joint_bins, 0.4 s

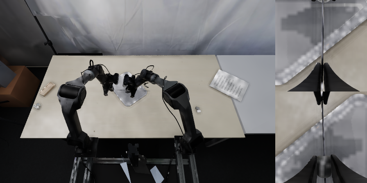R joints 33 128 -89 46 45 -86, 357 62 63, 1 57 -82, 100 -2 0, 18. L joints -10 114 -75 -21 55 92, 360 168 67, 0 -26 -97, -100 3 0, 2. Camera -162 -14 930, 51 1 -86, 1 -100 0

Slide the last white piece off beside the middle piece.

115 115 151 135 129 107 38 128 128 128 128 128 128 0
